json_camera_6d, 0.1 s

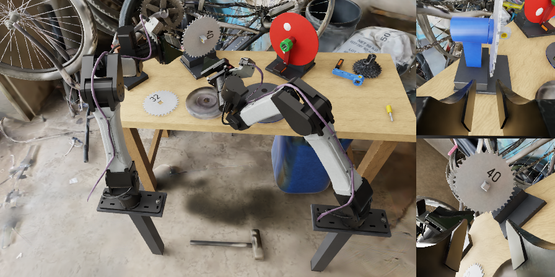R 20 -259 1059, -8 -91 42, 66 26 70, 61. L -115 -329 1135, 85 -41 33, 53 61 -59, 31. Camera 1332, -6 -62 -78
{"right": {"position": [0.020, -0.259, 1.059], "rotation": [0.745, -0.330, -0.579, 0.662, 0.265, 0.701], "gripper": 0.061}, "left": {"position": [-0.115, -0.329, 1.135], "rotation": [-0.039, -0.677, -0.735, 0.529, 0.610, -0.590], "gripper": 0.031}}

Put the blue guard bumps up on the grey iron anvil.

{"right": {"position": [0.020, -0.259, 1.059], "rotation": [0.745, -0.330, -0.579, 0.662, 0.264, 0.701], "gripper": 0.060}, "left": {"position": [-0.122, -0.332, 1.107], "rotation": [-0.041, -0.635, -0.772, 0.500, 0.655, -0.566], "gripper": 0.032}}
